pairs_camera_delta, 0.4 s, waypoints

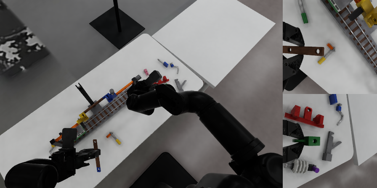R 121 -28 1072, 61 -5 79, 49 80 -33, 6. L -226 276 845, 25 7 97, 97 -2 -25, 18. Camera 1053, 0 -39 -92

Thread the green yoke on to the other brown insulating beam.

R: position x=+0 y=+0 z=+0 rotation rx=-0.1 ry=+0.1 rz=-0.1 grip=-6 | L: position x=+0 y=-10 z=-17 rotation rx=+5.9 ry=+0.8 rz=-17.4 grip=-18
